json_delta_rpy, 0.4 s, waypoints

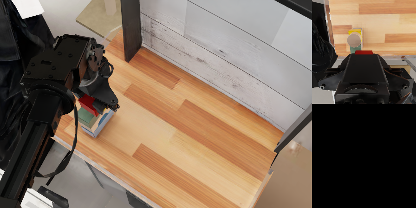R 236 93 165, 3 1 -100, -4 -100 -1, 31. Camera 79 -120 773, 31 19 -93, 54 -84 0

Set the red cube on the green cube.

{"arm": {"position": {"x": -9.0, "y": 20.5, "z": -36.7}, "rotation": {"roll": -0.6, "pitch": 1.9, "yaw": 1.8}, "grip": 0.34}}
